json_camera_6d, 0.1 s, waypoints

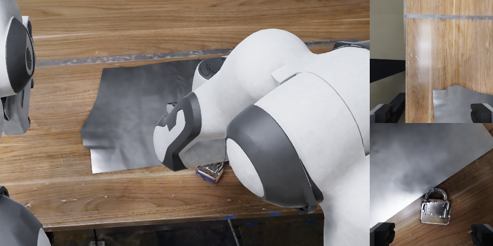R 55 63 1159, -1 56 83, 89 38 -25, 77. L -289 -39 976, 0 55 83, -9 -83 55, 77. Camera 1080, 0 -56 -83
{"right": {"position": [0.055, 0.063, 1.159], "rotation": [0.452, -0.738, 0.501, 0.892, 0.379, -0.247], "gripper": 0.077}, "left": {"position": [-0.289, -0.039, 0.976], "rotation": [-0.996, 0.078, -0.046, -0.090, -0.828, 0.553], "gripper": 0.077}}

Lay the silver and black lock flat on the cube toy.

{"right": {"position": [0.056, 0.075, 1.168], "rotation": [0.463, -0.734, 0.497, 0.887, 0.382, -0.261], "gripper": 0.078}, "left": {"position": [-0.289, -0.039, 0.976], "rotation": [-0.997, 0.072, -0.043, -0.083, -0.825, 0.558], "gripper": 0.078}}
